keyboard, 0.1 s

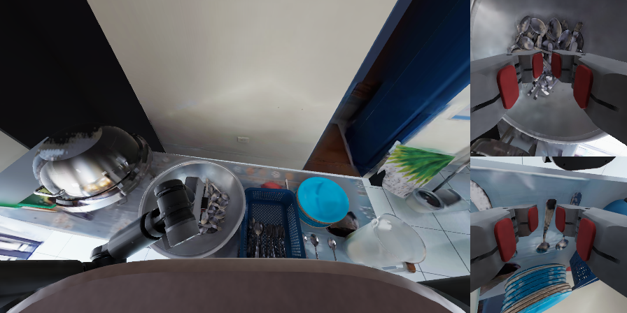R 410 922 66, -25 86 44, -96 -29 3, 33. L -146 716 290, 0 96 29, -10 29 -95, 21. Base. Head 0 50. Camera 943, 0 77 63, 100 0 0

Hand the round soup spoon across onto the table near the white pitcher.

R> a7 s1 L> z9
